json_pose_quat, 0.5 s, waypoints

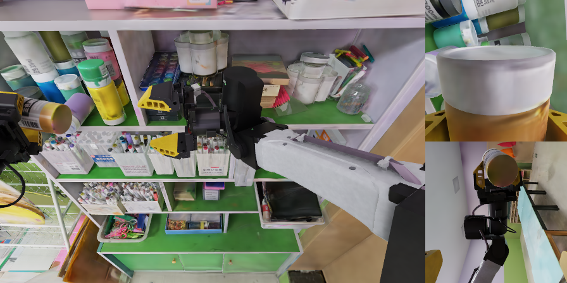R 367 130 382, -11 99 1, 3 2 -100, 94. L 390 388 393, 99 13 5, -2 -22 98, 63. Camera 72 8 617, 73 0 -69, 0 -100 -1
{"right": {"position": [0.367, 0.130, 0.382], "rotation": [0.711, -0.701, -0.048, 0.029], "gripper": 0.094}, "left": {"position": [0.390, 0.388, 0.393], "rotation": [0.416, 0.510, 0.466, 0.591], "gripper": 0.063}}

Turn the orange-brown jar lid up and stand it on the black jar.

{"right": {"position": [0.371, 0.126, 0.361], "rotation": [0.702, -0.711, -0.023, 0.039]}, "left": {"position": [0.407, 0.446, 0.419], "rotation": [0.343, 0.518, 0.428, 0.657], "gripper": 0.050}}
